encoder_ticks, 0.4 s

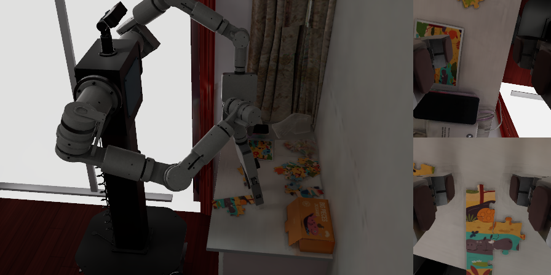R joints 159 -97 48 61 -146 105 26, 593 -130 33, 24 7 -97, 28 -96 0, 94. L joints 142 -108 -87 -66 151 60 82, 500 182 121, 2 -20 -98, -99 -13 1, 102. Camera 539 -1560 1284, -9 82 -56, 99 10 0
3858,942,2594,2745,391,3239,2339,94,3667,817,1057,1292,3771,2731,2979,102

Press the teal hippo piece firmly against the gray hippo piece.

3874,952,2608,2715,425,3296,2317,70,3667,817,1057,1295,3771,2731,2979,101
